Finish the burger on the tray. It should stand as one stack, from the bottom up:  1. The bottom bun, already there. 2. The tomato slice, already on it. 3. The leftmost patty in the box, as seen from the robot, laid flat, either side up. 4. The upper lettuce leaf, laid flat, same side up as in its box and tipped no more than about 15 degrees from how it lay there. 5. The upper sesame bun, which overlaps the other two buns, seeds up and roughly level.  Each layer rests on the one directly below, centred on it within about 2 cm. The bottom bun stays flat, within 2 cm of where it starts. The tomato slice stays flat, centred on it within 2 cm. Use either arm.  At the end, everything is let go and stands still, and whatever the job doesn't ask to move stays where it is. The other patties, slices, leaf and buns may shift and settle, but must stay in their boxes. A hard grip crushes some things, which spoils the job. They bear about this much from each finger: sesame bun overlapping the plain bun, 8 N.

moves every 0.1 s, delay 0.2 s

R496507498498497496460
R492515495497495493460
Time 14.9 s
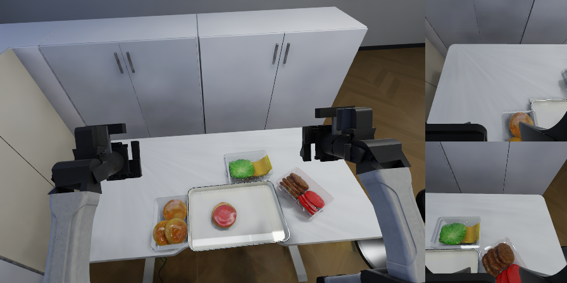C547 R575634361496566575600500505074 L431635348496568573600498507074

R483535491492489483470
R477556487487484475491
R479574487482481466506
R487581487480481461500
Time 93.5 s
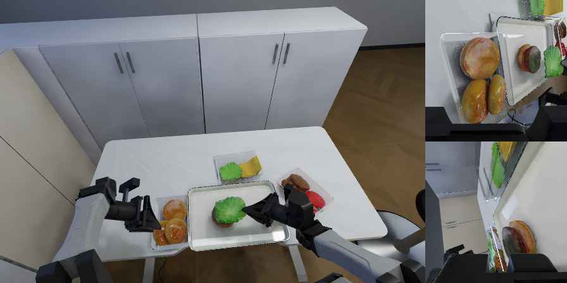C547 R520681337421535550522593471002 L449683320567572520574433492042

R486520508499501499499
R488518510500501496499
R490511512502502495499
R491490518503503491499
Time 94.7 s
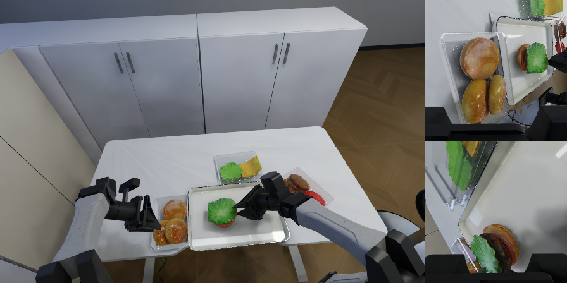C547 R515689339444577531556562445030 L449683320567572520574433492042

R523472490506498502500
R527455491511499507500
R532451489511500509500
R527464487507499507500
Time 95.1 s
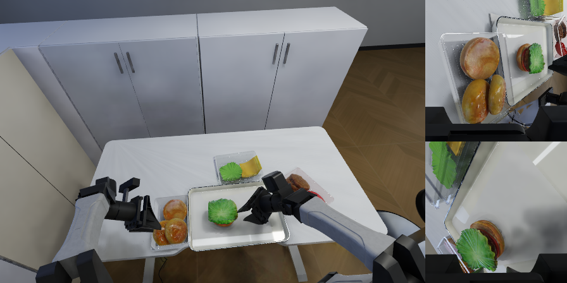C547 R522684334447579530559560446034 L449683320567572520574433492042

R521476487503499504500
R511488491502498502500
R505492496502498502500
R502493499503498502500
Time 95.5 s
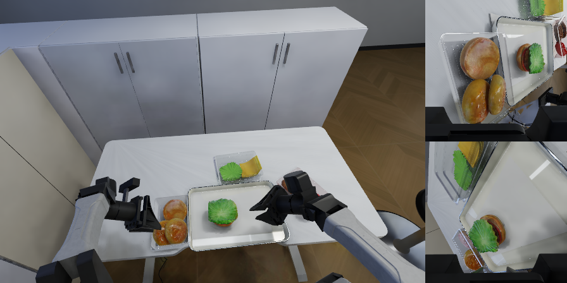C547 R529676330444576534555564447034 L449683320567572520574433492042

R503493499502499502500
R503493499502499502500
R503493499502499502500
R501495499
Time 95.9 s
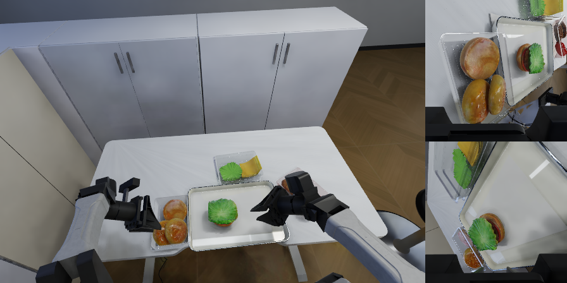C547 R529676330444575534555565447034 L449683320567572520574433492042

R501497499
hold
hold
hold
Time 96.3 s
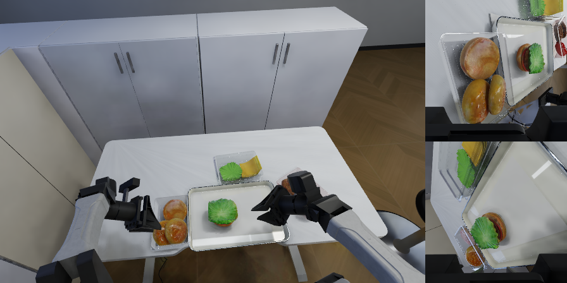C547 R530675329442574534555566449034 L449683320567572520574433492042

hold
L504504501
L508507503500499500500
L515513504499498500500
L524519500497497499500
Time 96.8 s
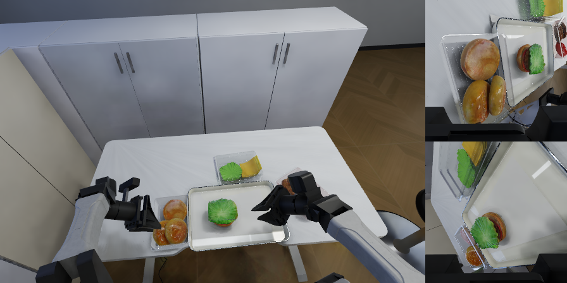C547 R530674329442574534555566449034 L448684323566572523575434491042

L526518495495497498500
L524513493494497498500
L521508494495498499500
L520507494496498500500
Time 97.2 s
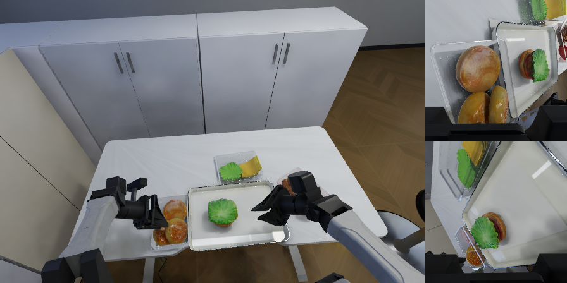C547 R530674329442574534555566449034 L454689325566571523575434491042

L518507493496498500500
L517506493497498500500
L514505492497498500500
L511504491497499500500
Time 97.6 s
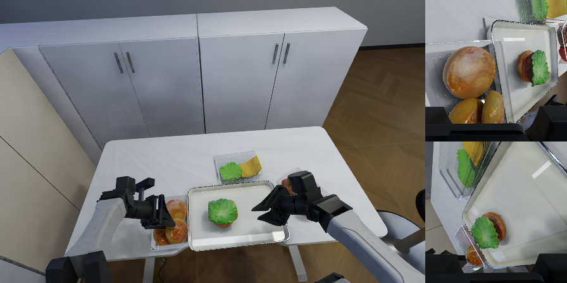C547 R530674329442574534555566449034 L460691326566572523575434492042

L507503491497499500500
L505503492
L504503492
L504503492
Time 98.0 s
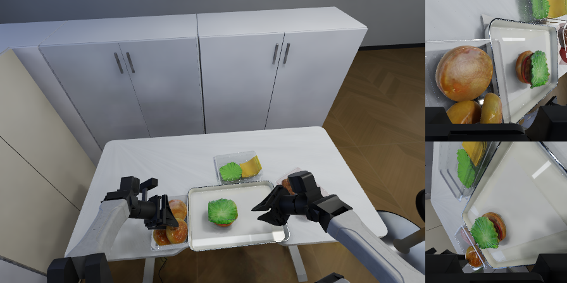C547 R530674329442574534555566449034 L461691326565572523575434494042

L504503492499500500477
L503502493499500500477
L502500496499500499491
L502500498
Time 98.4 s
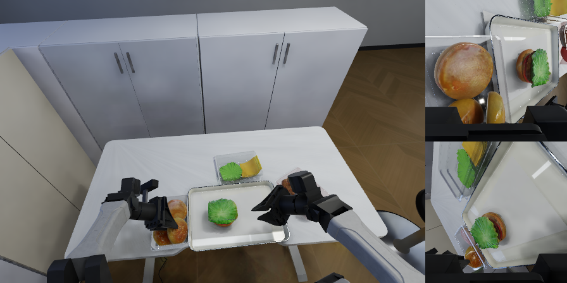C547 R530674329442574534555566449034 L462692324565573522575434494019

L502500498
L502500498
L502500499
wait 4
L500497500
L499495501
L498487502
L496479505
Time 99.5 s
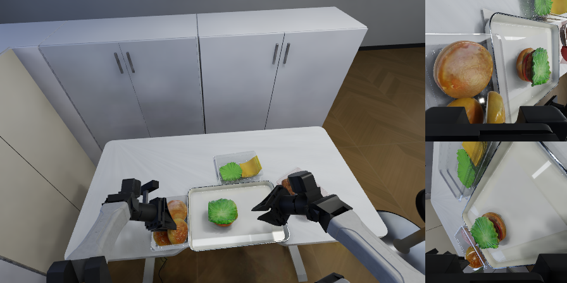C547 R530674329442574534555566449034 L462692324565573522575434495020

L494467511504500500500
L493458518508499501500
L500455522514496501500
L506455523519492500500
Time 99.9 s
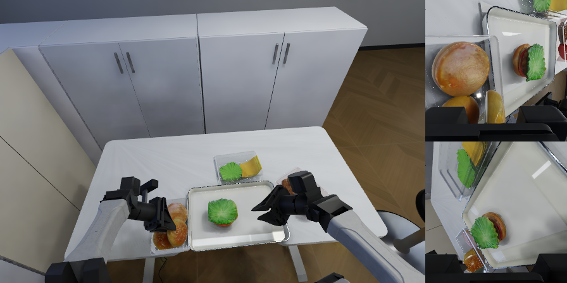C547 R530674329442574534555566449034 L463686322566573518574433498020

L520458525521486496500
L532463525518482491500
L541478515507480482500
L543492511497478476500
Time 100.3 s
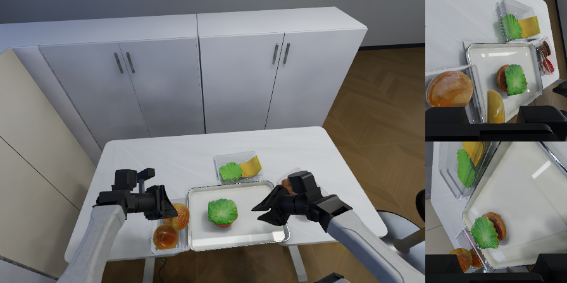C547 R530674329442574534555566449034 L469671332566560544573434482020

L542501509488477469500
L543504508482477464500
L538510507476479463500
L534515507472481465500
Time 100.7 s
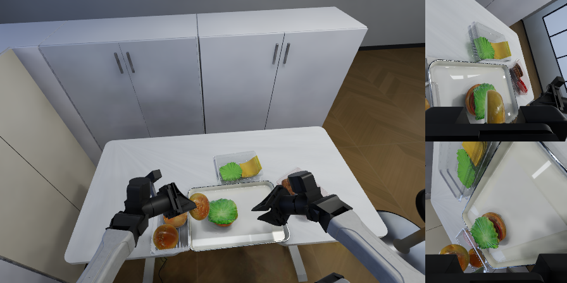C547 R530674329442574534555566449034 L486669335573538557552416488020

L522518509474485475500
L513520511477489484500
L503513512485491492500
L499506511492493496500
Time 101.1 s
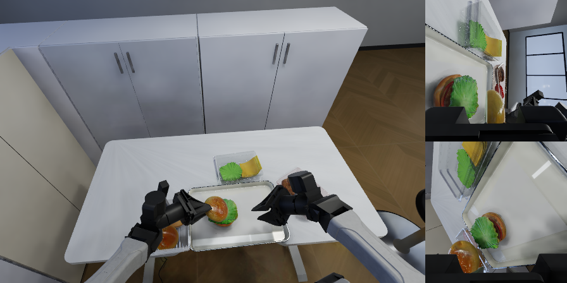C547 R530674329442574534555566449034 L496673334577529557527405513020

L497503509497495499500
L497503509499496500500
L497504508499496501500
L497504508499496501500
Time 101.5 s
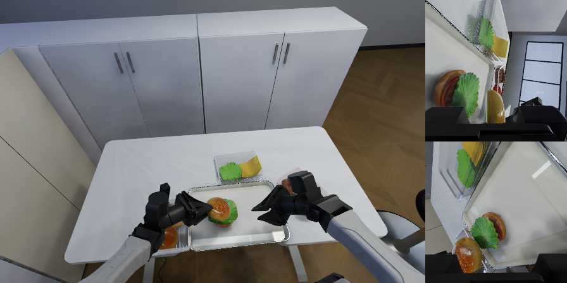C547 R530674329442574534555566449034 L497674335576530557522405520020

L497504507499497501500
L498502505
L499500503
L499498502
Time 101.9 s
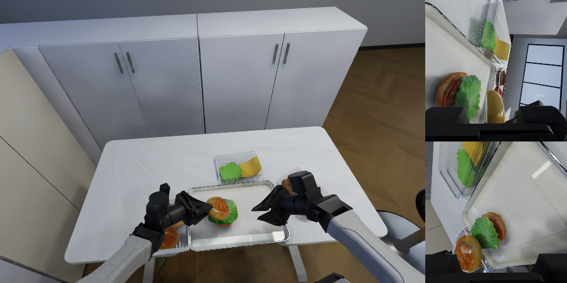C547 R530674329442574534555566449034 L496675337574532559523405522020

L499497502
L500497501
L500497501
L500497501
L500497501
L500497501
L500497501
L500497501
L502501504
L505506507500499500500
L510515511
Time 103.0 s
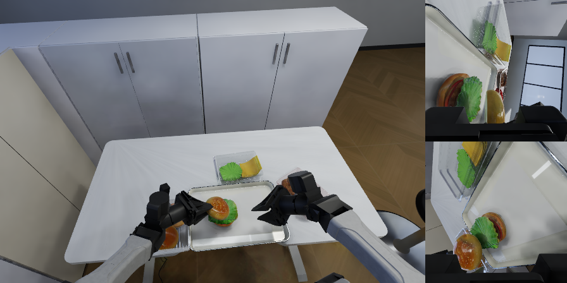C547 R530674329442574534555566449034 L496675337574531559523405522020

L514521512498499502500
L514517513498499505500
L511507516499498508500
L511493520497498513500
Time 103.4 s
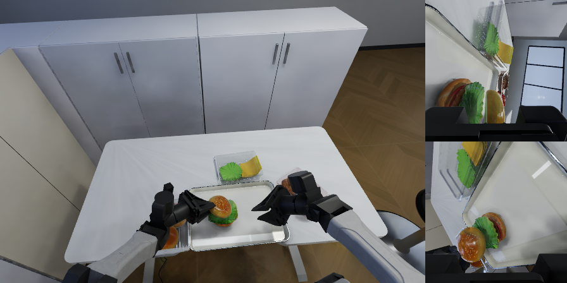C547 R530674329442574534555566449034 L499682340573534559524406524020

L512488522494498519500
L511494519490499523516
L509501516487500525516
L506510511485500525533
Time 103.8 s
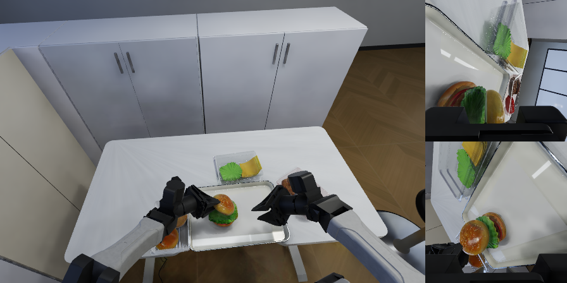C547 R530674329442574534555566449034 L503680345565554554539416537030

L504513508484501525525
L501512502485502522525
L498510498487502519508
L493506490491503514505
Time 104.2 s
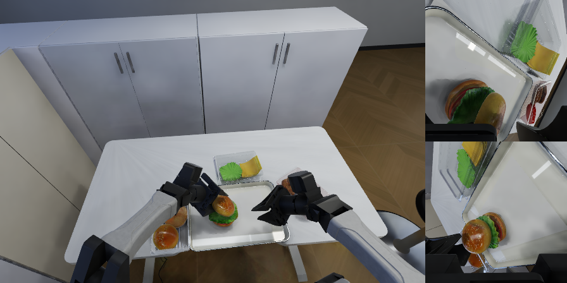C547 R530674329442574534555566449034 L504684345547581537560441554068

L490503485494504509500
L484493478499504502500
L480482474503504496500
L473469468509503491500
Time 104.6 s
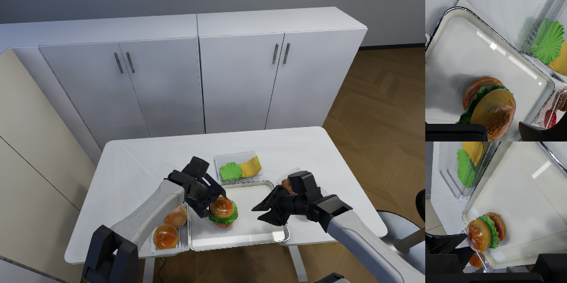C547 R530674329442574534555566449034 L501685342537589527567454559074

L468462468512502487500
L473469475511502488500
L481479480507503491500
L492494485502504495500
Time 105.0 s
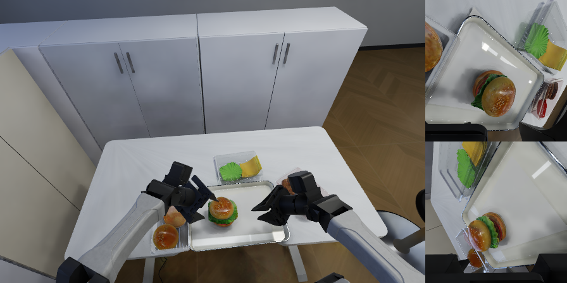C547 R530674329442574534555566449034 L491673335546580539560439553074

L497504488499504498500
L499506490499503499500
L499506491
L499505491
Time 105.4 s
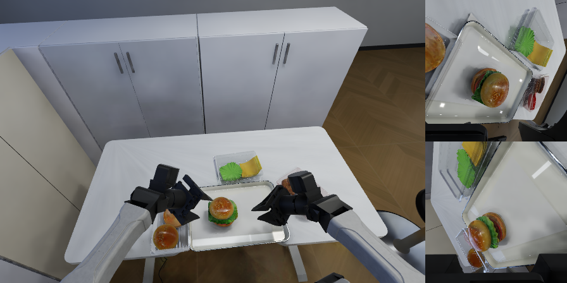C547 R530674329442574534555566449034 L490670333549577541558436550074

L499504492
L499503494
L499502496
L499501498
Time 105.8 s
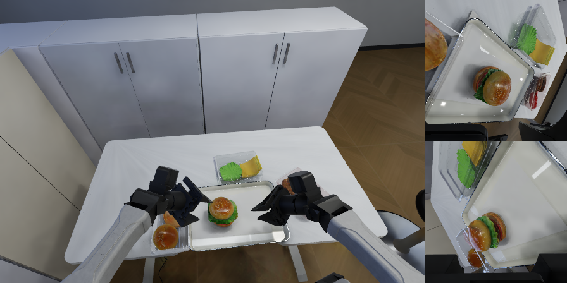C547 R530674329442574534555566449034 L489671332550577540558436550074

hold
hold
hold
L498499509499496500482
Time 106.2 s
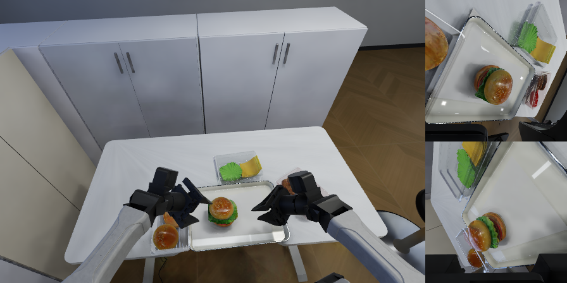C547 R530674329442574534555566449034 L489671331551577540558436550074

L497498518499491500482
L494497541499481501479
L491496563498471502489
L488498581498463502493
L487500587499459501507
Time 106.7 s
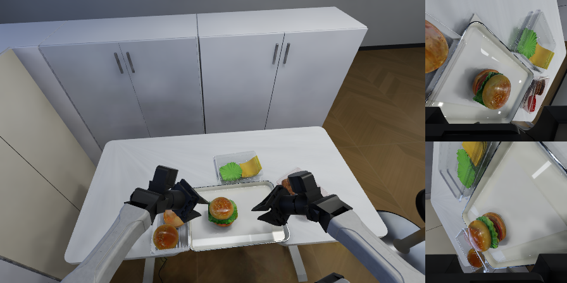C547 R530674329442574534555566449034 L489671339546577544553437557033

L487508588499457501500
L487514587498457500500
L490524583499458500500
L493530580500459500500
